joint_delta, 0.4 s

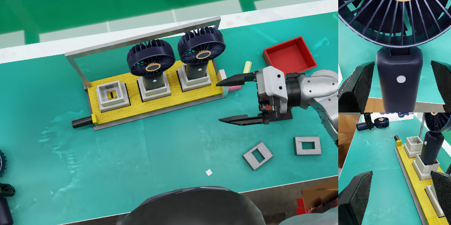R joints -19 -61 16 2 48 0 70, 244 -112 158, 13 95 -27, 99 -14 -2, 63. L joints -25 81 -28 29 -63 72 -27, 159 381 18, -2 -6 -100, 20 -98 5, 63. Camera 98 16 731, 24 -4 -97, -17 -99 0

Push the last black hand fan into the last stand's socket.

R500500500500500500500501 L502502499505502500502501
